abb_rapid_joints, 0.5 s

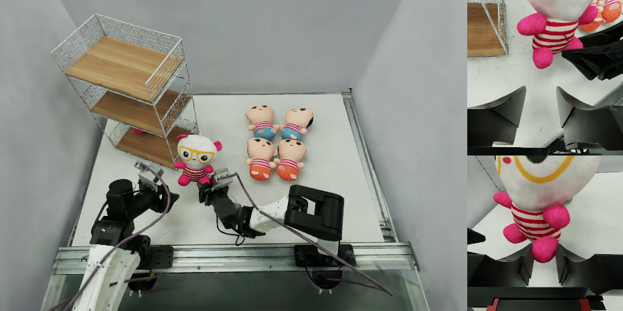R joints 74 107 43 56 45 21, 231 99 125, 87 48 -10, 44 -87 -23, 34. L joints -7 21 22 -32 27 3, 185 212 149, 72 -53 -45, -51 -84 18, 54. Camera -156 7 968, 51 -1 -86, -1 -100 0
T_ROB_R: MoveAbsJ [74.1,107.2,42.7,55.6,45.2,20.7], vmax, fine, tool0;
T_ROB_R: g_MoveTo 33.7;
T_ROB_L: MoveAbsJ [-7.0,21.2,22.3,-31.5,26.6,2.9], vmax, fine, tool0;
T_ROB_L: g_MoveTo 54.1;

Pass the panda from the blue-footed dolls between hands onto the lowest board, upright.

T_ROB_R: MoveAbsJ [74.2,109.5,42.7,57.2,47.6,19.8], vmax, fine, tool0;
T_ROB_R: g_MoveTo 0.0;
T_ROB_L: MoveAbsJ [-7.9,23.4,22.2,-29.0,24.9,1.3], vmax, fine, tool0;
T_ROB_L: g_MoveTo 54.4;
